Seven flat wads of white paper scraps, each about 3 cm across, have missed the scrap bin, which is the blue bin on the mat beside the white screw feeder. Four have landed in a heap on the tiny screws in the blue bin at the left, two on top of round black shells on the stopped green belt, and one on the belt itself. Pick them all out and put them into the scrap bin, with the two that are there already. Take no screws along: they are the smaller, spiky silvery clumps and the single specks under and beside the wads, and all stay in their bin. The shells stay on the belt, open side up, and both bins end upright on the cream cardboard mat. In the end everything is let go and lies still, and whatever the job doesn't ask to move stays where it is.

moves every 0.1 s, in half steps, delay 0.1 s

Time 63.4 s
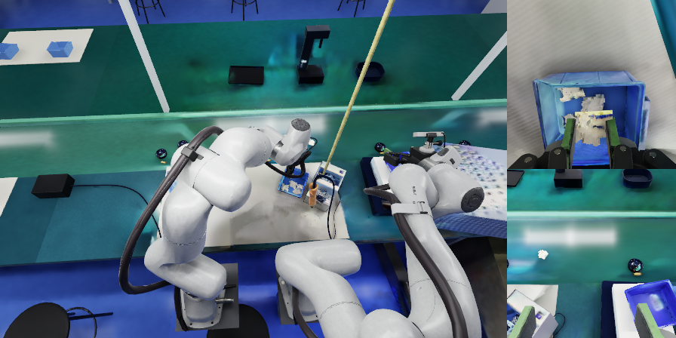C558 R629694394494555584600500507086e571653241 L542767410500600500538500592027e473640335

L499512497
L499538497
L499560497
L498570499
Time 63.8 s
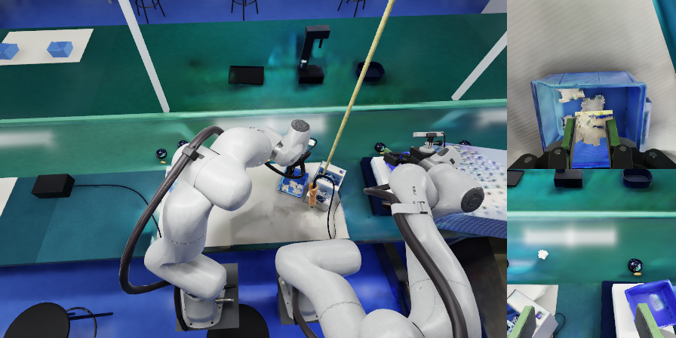C558 R629694394494555584600500507086e571653241 L542770410501600499538500592027e473641336

L497570498
L498554499
L497540501
L499526502505502503490
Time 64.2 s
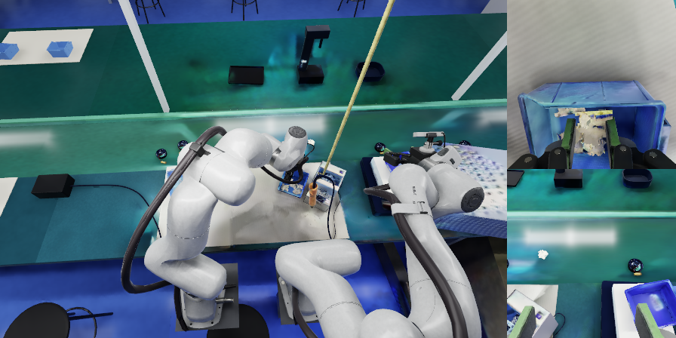C558 R629694394494555584600500507086e571653241 L542780409502600498538502593027e475645341

L498520503505502503490
L496512502504502505517
L497506501504500505517
L497502501504500505517
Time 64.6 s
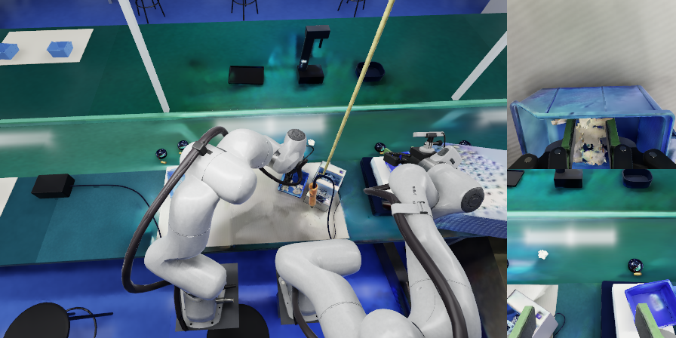C558 R629694394494555584600500507086e571653241 L542783409502600498538501592030e476647342

L499500502504500505510
L499500502504500505500
L498500503504500505500
hold
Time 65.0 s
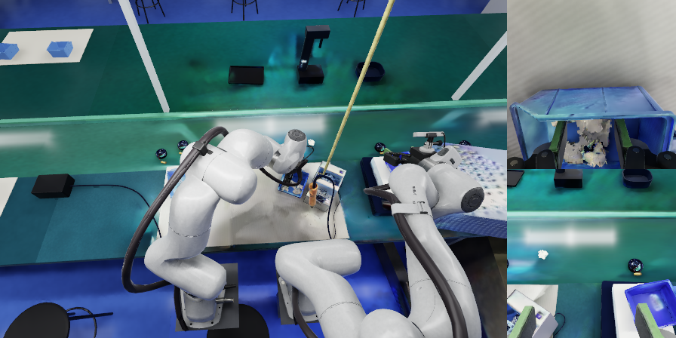C558 R629694394494555584600500507086e571653241 L542783409501600498539501592044e476647342

hold
hold
hold
hold
